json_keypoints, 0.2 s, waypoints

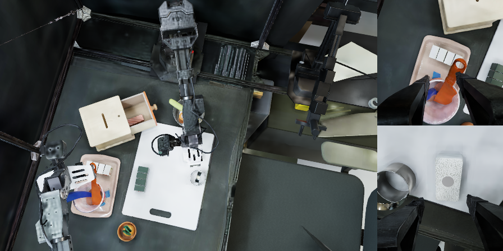R -139 -100 80, -5 15 -99, 30 -94 -16, 48. L 200 49 253, 17 -42 -89, -91 -41 2, 29. Camera -154 107 1286, 4 -24 -97, -98 -20 1
{"right": {"points": [-133.4, -118.0, 198.0, -149.5, -68.0, 84.9, -129.2, -131.6, 74.1]}, "left": {"points": [180.2, 99.1, 360.6, 178.0, 39.2, 253.8, 222.4, 59.3, 252.7]}}

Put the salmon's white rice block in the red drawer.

{"right": {"points": [-135.2, -124.0, 170.2, -149.1, -72.6, 57.3, -131.6, -137.8, 46.2]}, "left": {"points": [179.9, 101.3, 367.4, 178.0, 39.3, 261.7, 223.6, 59.9, 260.6]}}
